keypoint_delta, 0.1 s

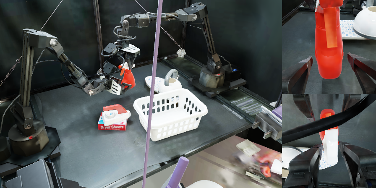R -65 521 1024, 1 100 1, -72 0 70, 27. L -78 610 1010, 69 24 68, 70 -1 -71, 60. Camera 699, 0 55 83, 100 0 0

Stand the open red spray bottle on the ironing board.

R500500500481500519519500481 L508501509503500496497501502
